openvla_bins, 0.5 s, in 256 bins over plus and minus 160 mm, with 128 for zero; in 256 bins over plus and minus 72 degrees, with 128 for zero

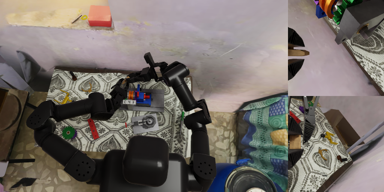R -94 -105 1116, -92 17 36, 18 -62 76, 25. L -122 -86 1128, 18 -61 77, -75 -59 -29, 22. Camera 1243, 1 -32 -95

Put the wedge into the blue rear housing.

130 127 127 129 128 128 0 122 141 112 128 128 128 75
